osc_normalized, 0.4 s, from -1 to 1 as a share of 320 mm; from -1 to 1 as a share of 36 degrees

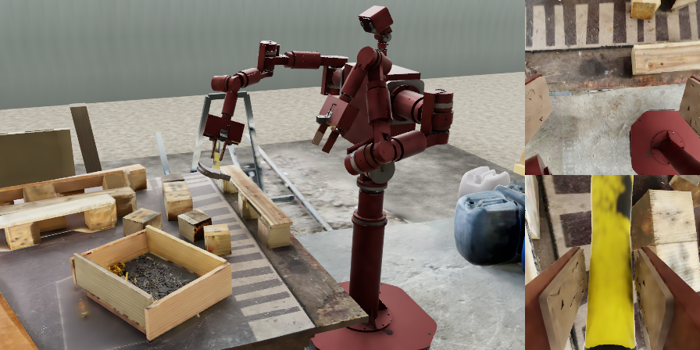R 621 -58 193, 35 37 -86, 94 -15 31, 26. L 405 408 355, 46 0 -89, -2 -100 -1, 74. Base. Camera 1036 1853 830, -28 -90 -34, -96 30 0

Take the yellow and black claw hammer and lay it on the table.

[-0.014, 0.078, -0.010, -0.013, -0.013, 0.176, 0.98, 0.000, 0.000, 0.000, 0.000, 0.000, 0.000, -1.00, 0.000, 0.000, 0.000]
